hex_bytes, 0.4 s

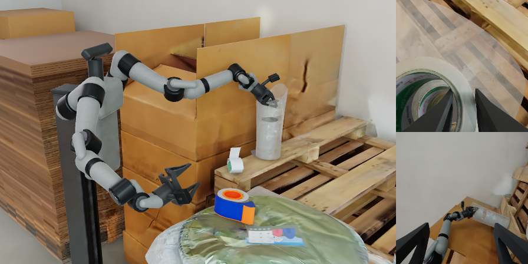R -18 626 1320, 77 -33 55, 40 92 -1, 68. L 348 608 2029, 75 65 9, 10 2 -99, 24. Camera 874, 0 34 94, 100 0 0

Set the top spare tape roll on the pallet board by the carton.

8008008008008008003D77DB97F63B97C77C66EFFF
